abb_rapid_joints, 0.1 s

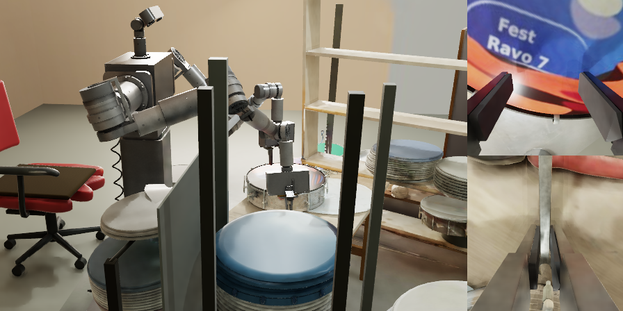R joints -163 -112 138 -61 -57 -67 -31, 549 -105 34, 8 -17 -98, -98 -18 -5, 7. L joints -130 -89 139 -97 -35 119 -8, 491 210 116, 1 -3 -100, -79 -61 1, 49. Camera 525 -1774 861, -10 93 -34, 99 11 0
T_ROB_R: MoveAbsJ [-162.7,-112.0,138.4,-61.5,-56.6,-67.5,-30.7], vmax, fine, tool0;
T_ROB_R: g_MoveTo 6.6;
T_ROB_L: MoveAbsJ [-130.3,-89.3,138.7,-97.4,-35.2,119.1,-8.3], vmax, fine, tool0;
T_ROB_L: g_MoveTo 49.5;

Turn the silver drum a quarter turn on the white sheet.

T_ROB_R: g_MoveTo 2.3;
T_ROB_L: MoveAbsJ [-125.3,-89.3,137.7,-107.1,-32.8,123.5,-19.6], vmax, fine, tool0;
T_ROB_L: g_MoveTo 49.8;
